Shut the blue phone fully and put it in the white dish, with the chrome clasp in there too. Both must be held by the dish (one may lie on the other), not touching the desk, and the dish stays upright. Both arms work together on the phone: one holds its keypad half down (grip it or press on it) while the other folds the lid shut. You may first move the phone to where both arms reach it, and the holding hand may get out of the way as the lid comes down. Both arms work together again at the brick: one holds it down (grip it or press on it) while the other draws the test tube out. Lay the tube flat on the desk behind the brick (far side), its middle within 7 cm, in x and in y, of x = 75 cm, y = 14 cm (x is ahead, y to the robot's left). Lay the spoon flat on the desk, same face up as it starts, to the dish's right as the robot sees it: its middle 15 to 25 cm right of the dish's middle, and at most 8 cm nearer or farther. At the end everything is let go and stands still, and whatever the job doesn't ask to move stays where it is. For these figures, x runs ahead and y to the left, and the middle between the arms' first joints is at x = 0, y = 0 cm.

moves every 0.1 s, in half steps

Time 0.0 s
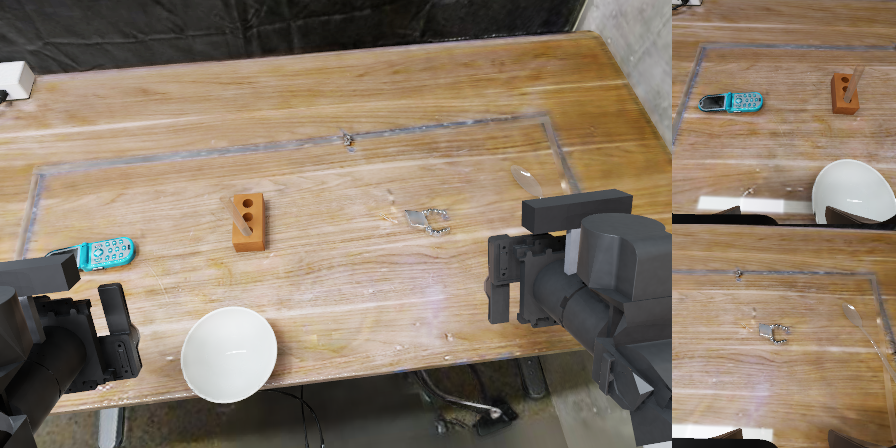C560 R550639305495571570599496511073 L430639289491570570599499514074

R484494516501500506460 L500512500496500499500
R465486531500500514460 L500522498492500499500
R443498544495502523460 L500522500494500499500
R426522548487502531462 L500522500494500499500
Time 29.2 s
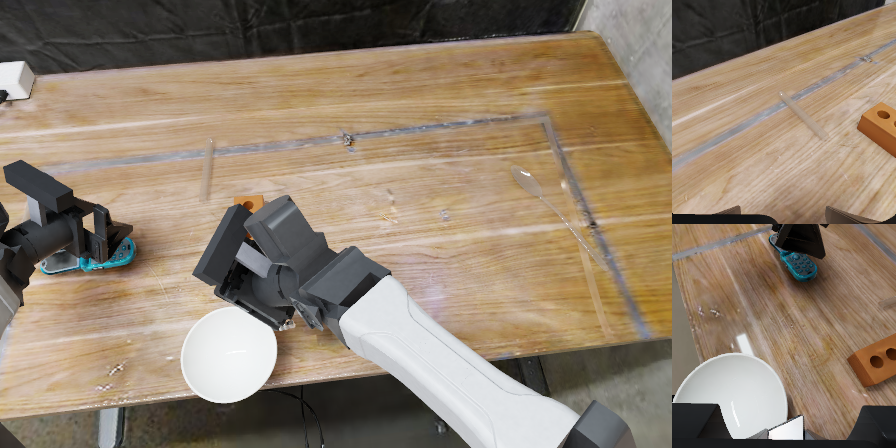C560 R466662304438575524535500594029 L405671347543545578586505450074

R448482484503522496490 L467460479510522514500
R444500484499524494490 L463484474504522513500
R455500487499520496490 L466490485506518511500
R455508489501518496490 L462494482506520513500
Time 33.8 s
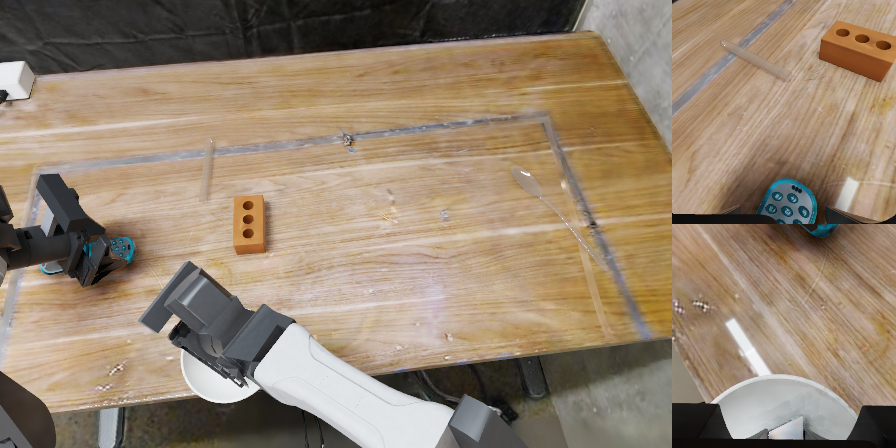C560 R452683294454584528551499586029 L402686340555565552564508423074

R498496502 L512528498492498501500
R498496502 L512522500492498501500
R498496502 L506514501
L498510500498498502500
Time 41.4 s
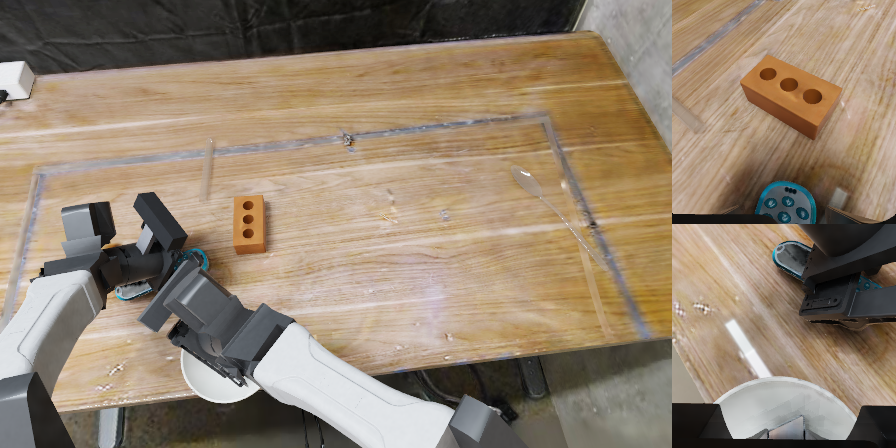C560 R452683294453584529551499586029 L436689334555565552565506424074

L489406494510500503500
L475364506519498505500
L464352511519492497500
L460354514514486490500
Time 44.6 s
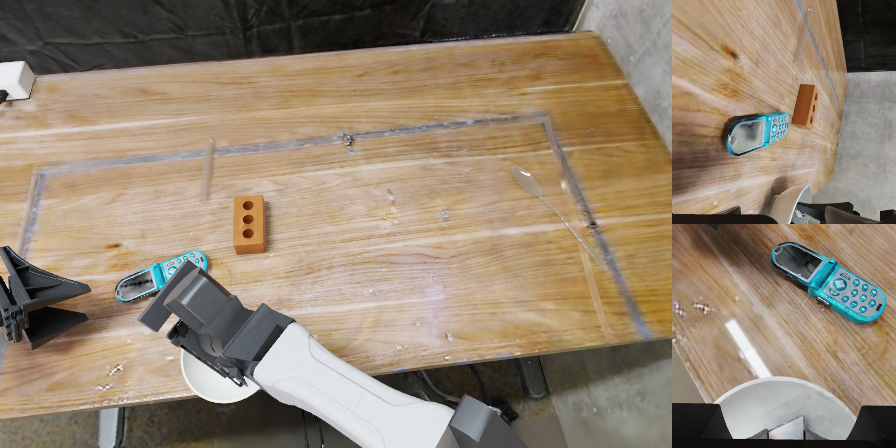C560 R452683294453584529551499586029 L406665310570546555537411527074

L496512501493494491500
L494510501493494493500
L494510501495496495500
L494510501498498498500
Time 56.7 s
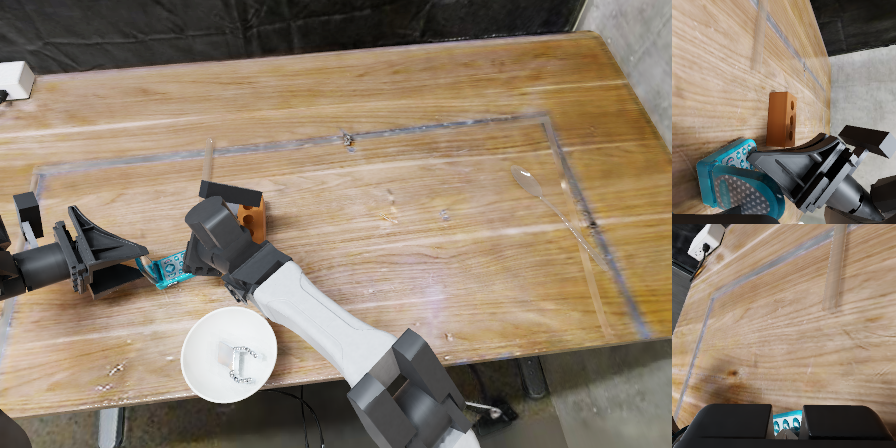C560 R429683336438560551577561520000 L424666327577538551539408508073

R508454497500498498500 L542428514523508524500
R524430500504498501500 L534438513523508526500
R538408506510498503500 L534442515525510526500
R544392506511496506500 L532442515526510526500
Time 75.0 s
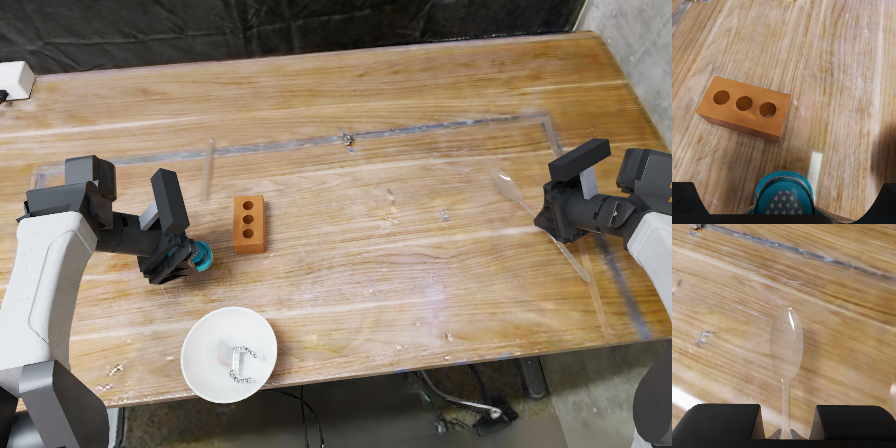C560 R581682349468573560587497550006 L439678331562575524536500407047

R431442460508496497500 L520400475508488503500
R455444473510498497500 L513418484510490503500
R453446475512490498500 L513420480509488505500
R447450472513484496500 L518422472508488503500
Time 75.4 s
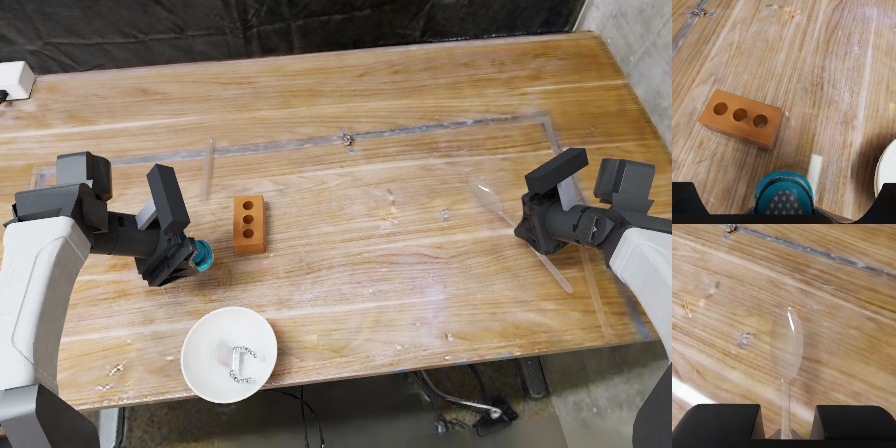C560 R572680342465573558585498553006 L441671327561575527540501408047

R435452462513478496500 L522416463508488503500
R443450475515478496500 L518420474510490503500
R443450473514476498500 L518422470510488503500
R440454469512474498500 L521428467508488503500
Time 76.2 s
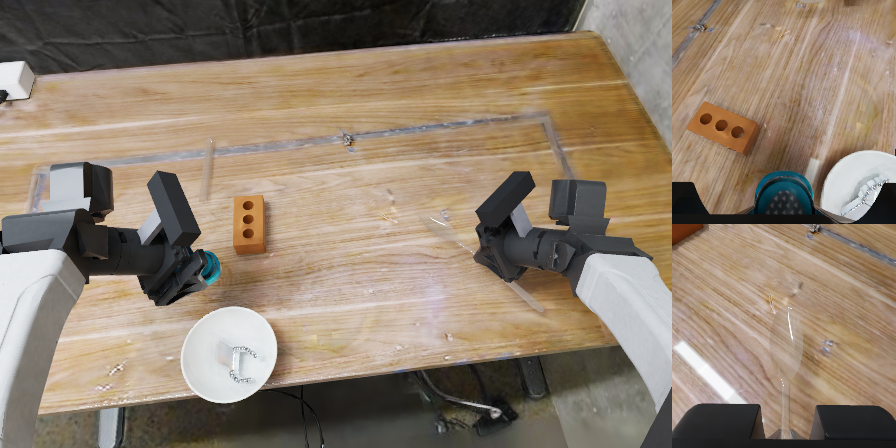C560 R552679329454575548571498571006 L448661317558575532547501411047

R425460457512468502500 L530450448506486501500
R440460469512474502500 L522452459506488501500
R440462469512474502500 L522458461508488501500
R436466464512474502500 L522470459508486501500
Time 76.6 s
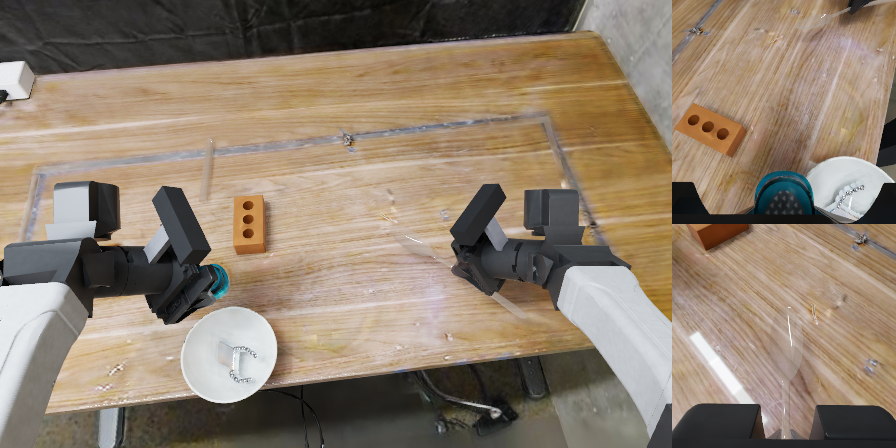C560 R542679323448575542561497579006 L452659310557574535550502413047

R424468454512470502500 L528478447504486501500
R440466465512474504500 L522474459504488501500
R442466467512474504500 L522480463506488501500
R438468465512472504500 L519490464508486501500
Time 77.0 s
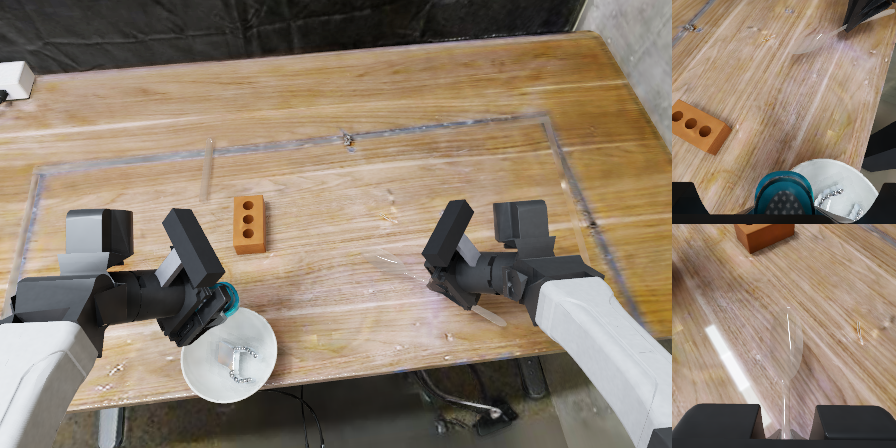C560 R532679317443574535550497586006 L456661304556574537553502415047

R427472457512470504500 L525502453504484501500
R438470465512474504500 L519494464504486501500
R440470469511476506500 L515498470504486501500
R436470470513474506500 L511504477506486501500
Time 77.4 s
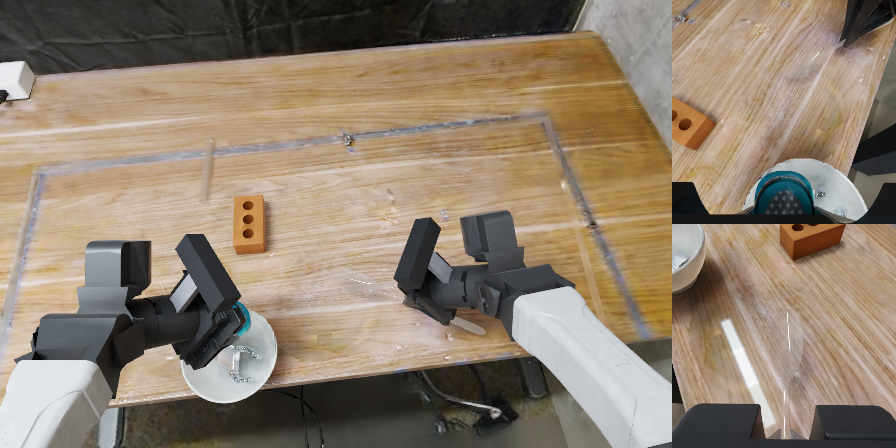C560 R522680310439575527538498592006 L460665299555574539556502418047

R427472463513470506500 L515514470506486501500
R441470473513476506500 L511504477504488501500
R453490477509480505500 L507500483504490501500
R458506480505482505500 L503496494508490501500
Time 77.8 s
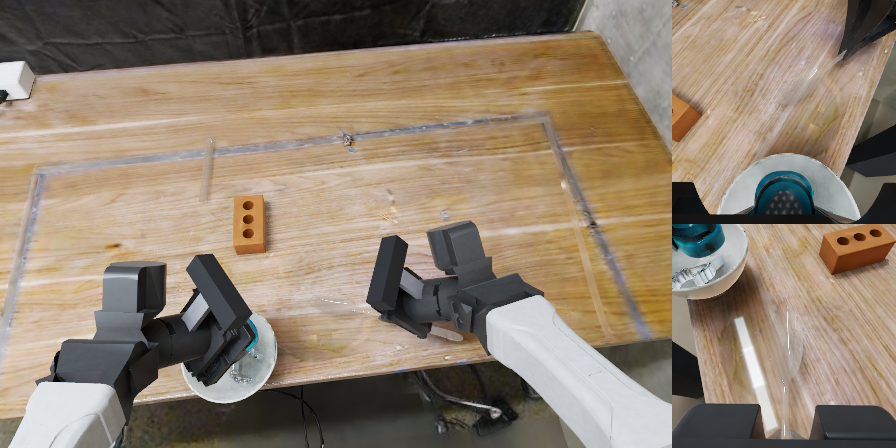C560 R513681305436574521527497596006 L462671295554574540559501419047

R461520476502482502500 L503498492508492501500
R465524477500484502500 L503496492506492501500
R476526484498488502500 L503500494504494501500
R487522492500492502500 L502502500504494501500
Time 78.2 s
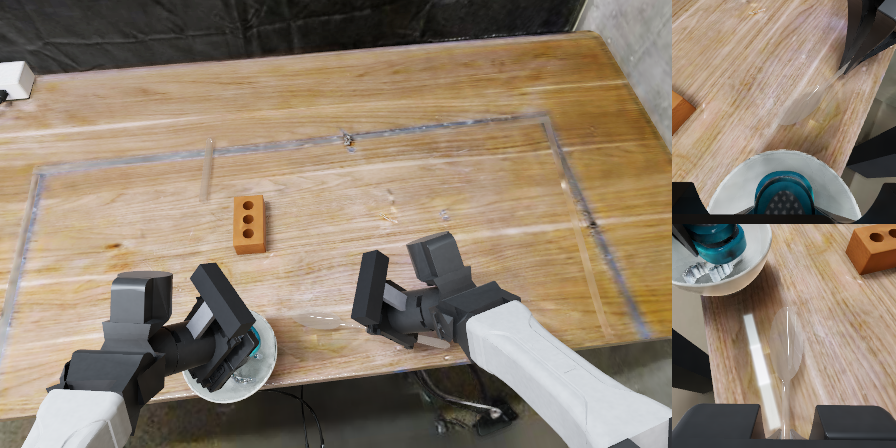C560 R509686301435575515522499598006 L462674294553575541560501420047

R488516496501494504500 L500508500502496502500
R491512495501494504500 L500512498
R491506495501494504500 L500510498500496502500
R492504497502494502500 L500514498498496502500
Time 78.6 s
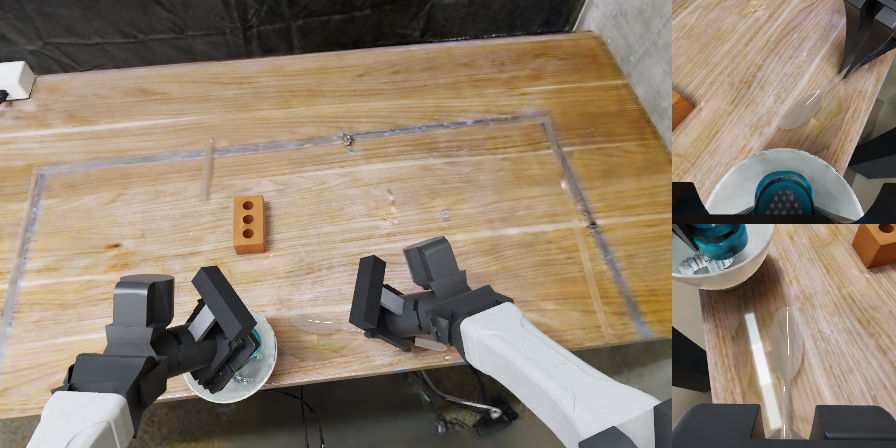C560 R508689301435575514521499598006 L462676294553575541561501421047

R492502499503494505500 L500514498496496501500
R492500501503494505500 L500510500
R494498499502496502500 L496510499
R496498499502498502500 L492510501
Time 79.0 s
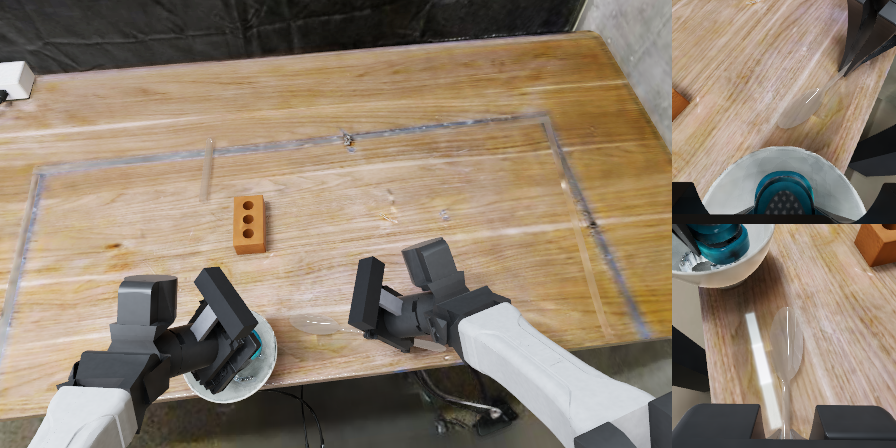C560 R508690301435575514520499598006 L462678294553575539561499421047

R496496501 L492508501
R498496502 L494506499
R498496502 L494502499
R496496501 L494502499
R496496501 L494502499
R498496502 L494502499
R498496502 L494502499
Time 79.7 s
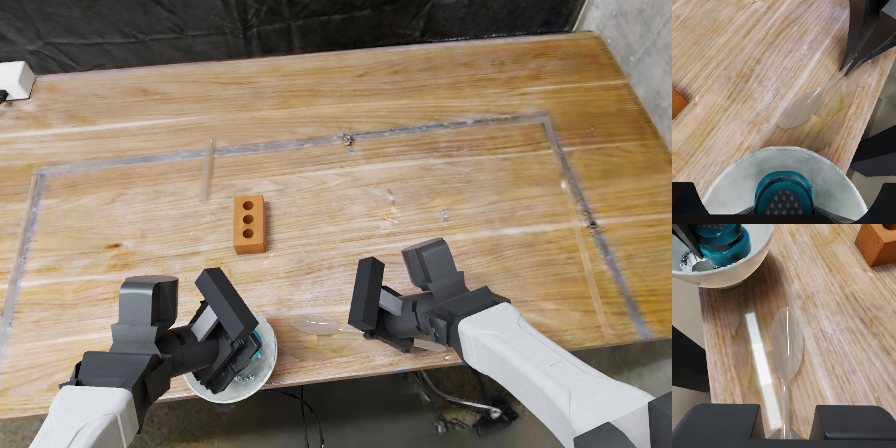C560 R508690301435575514520499598006 L462679294553575540561499421047

R496496501 L494502499
R496496501 L494502497
R498496502 L496502497
R498496502 L494502497
R496496501 L494502497
R496496501 L494502497
R498496502 L494500497
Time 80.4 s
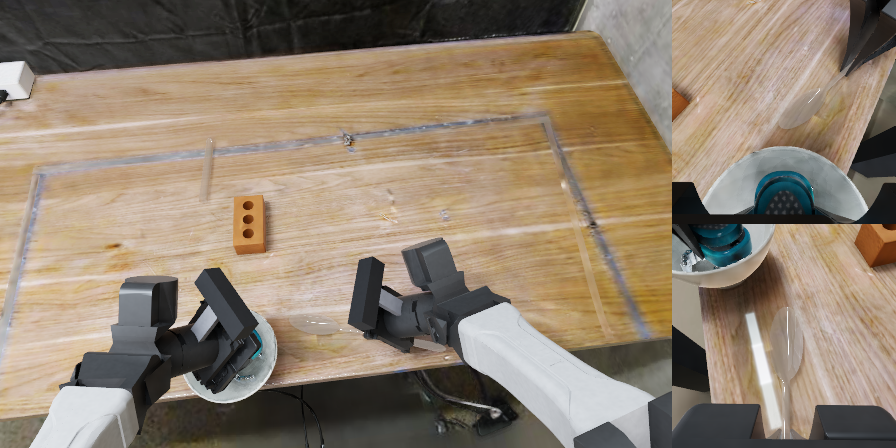C560 R508690301435575514520499598006 L462679295553575540561500421047

R498494500502498502540 L494500497498498502519
R498492502502498502540 L496500497498498502519
R496488501502498502529 L496500497498498502513
R496482501502498502507 L496500497
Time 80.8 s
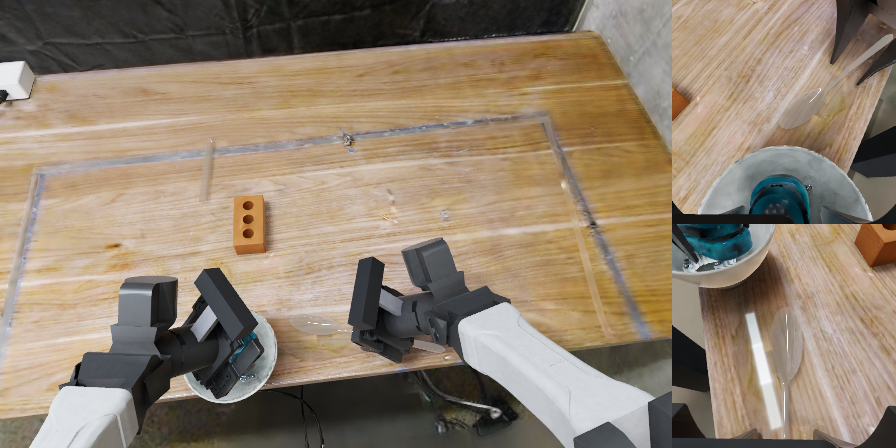C560 R508690301436575514520500598047 L462679295553575540561500421066

R502442516513500506500 L493456505508498501500
R505400535525500512500 L490412513518498501500
R515372539529498512500 L480384511524498501500
R521356539531498513500 L475360517528498500500
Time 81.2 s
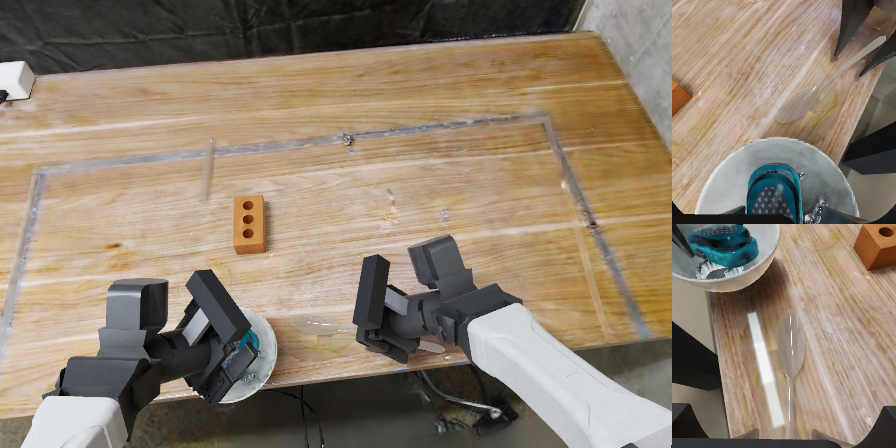C560 R510684300436575514521499598046 L460673292552576540562499422066

R531346535529498510528 L467352505526500502508
R537346522525496510528 L461356490522502503508
R540340516525496508516 L460356480520504503500
R540336516527494508500 L460352480522506501500
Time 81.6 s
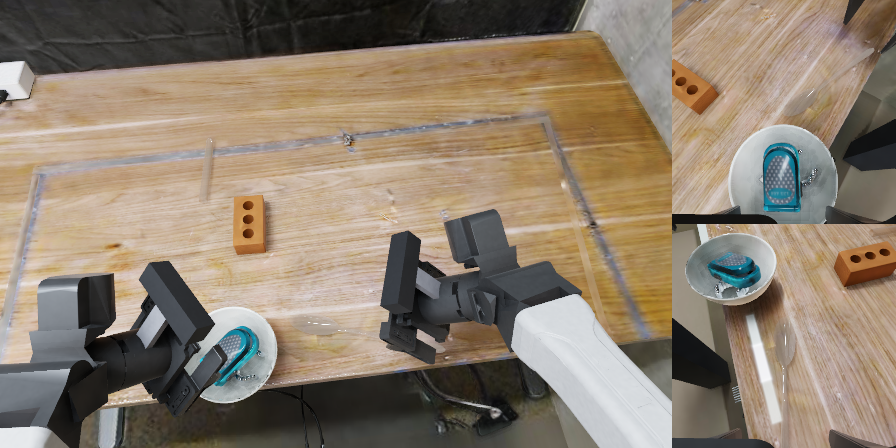C560 R518667299436575515522499598075 L453657287549576542564500424074

R530356517527494508500 L471370488524508501500
R522378517527494508500 L481392495524508501500
R508430511517494507500 L494438499516508500500
R501466508509496505500 L502472502508508499500
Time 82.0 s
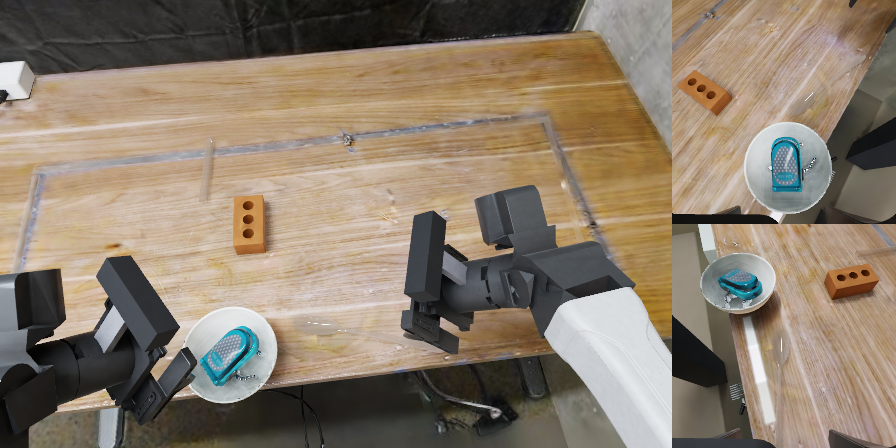C560 R521656300435574517520495598074 L449647285549575544564503423074

R497484506505496505500 L506488503504506499500
R497492504503498505500 L506494503500506498500
R497498504501498504500 L506500503
R498504502500498502500 L504504503498504498500
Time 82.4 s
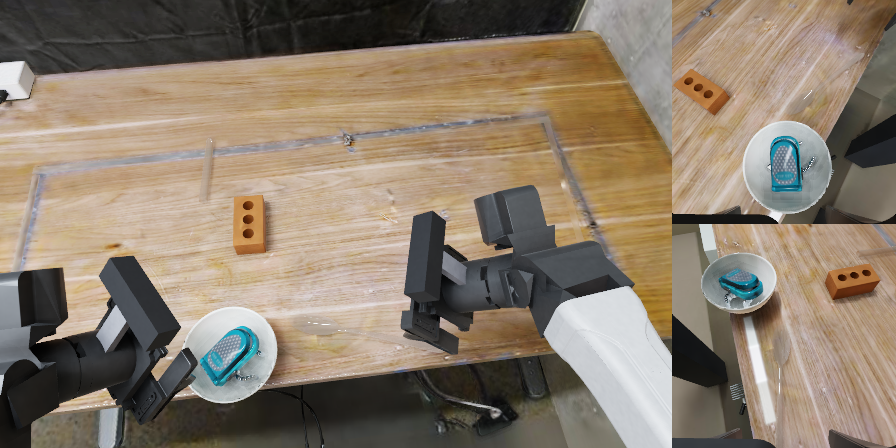C560 R521657300435574516520496598074 L449648285550576542563502422074

R496508499498498502500 L504504501499504496500
R496510499 L506508501497504495500
R498510498498498502500 L506510501497502495500
R500510500 L506510499
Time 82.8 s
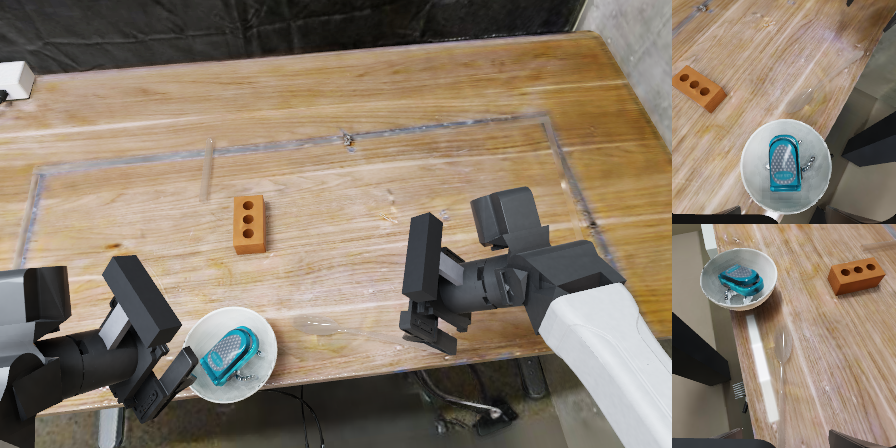C560 R521659299435575515520498598074 L449650285550576541563500422074

R500504500 L506504499
L506498501
R500496502 L506496503
R500494502 L506496503
R500494502 L504496503
R500496502 L506496501
R500494502 L506496501
R500494502 L506496501
R500496502 L506494501
R500496502 L506494501
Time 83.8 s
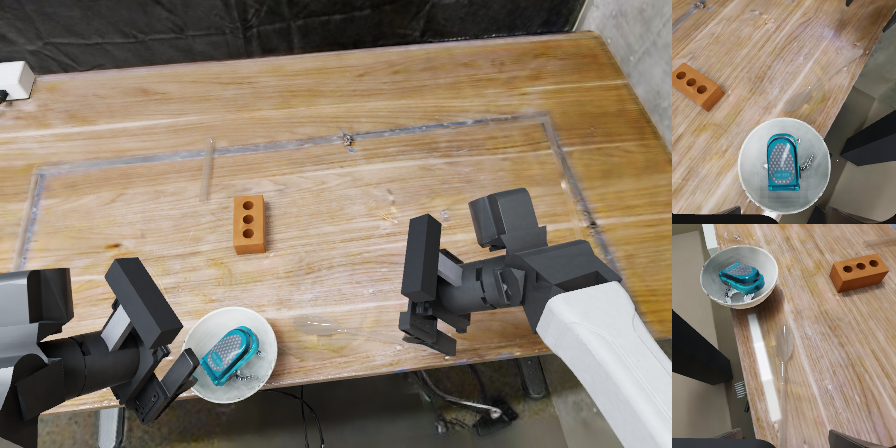C560 R521660299436575514520499598074 L449651284551576540563499422074

R500494502 L504496503
R498494502 L504496503
R498494502 L504496503
R500494502 L504496501
R500494502 L504496501
R500494502 L502496500
R500494502 L502496500
R500494502 L502496502
R498494502 L502496502
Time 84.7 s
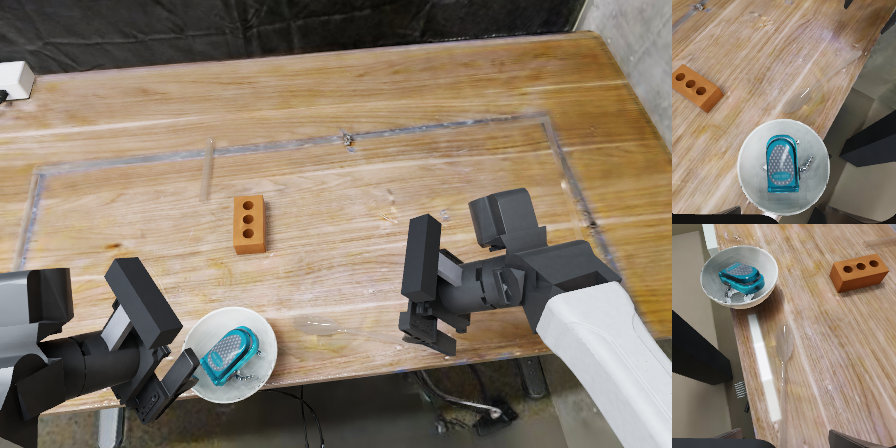C560 R521660299435575514520499598074 L449651284551576540562499422074

R498494500 L502496502
R498496500 L502496500
R498496500 L502496502
R498494500 L502496502
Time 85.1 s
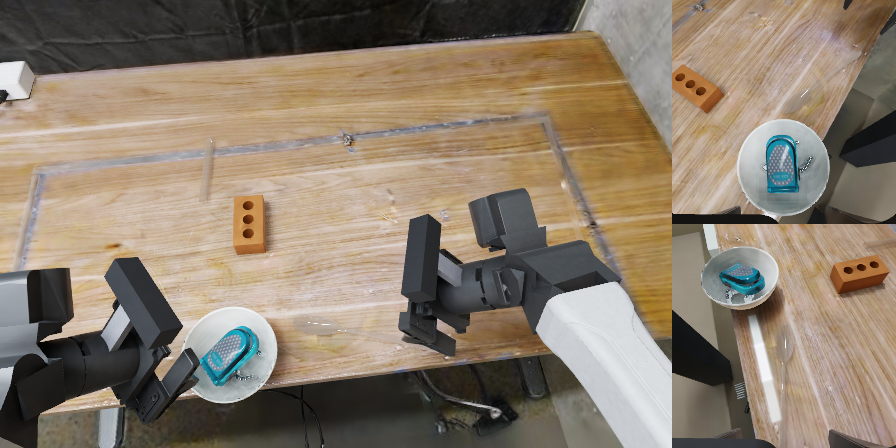C560 R521660299435575514520499598074 L449651284551576540562499422074

done
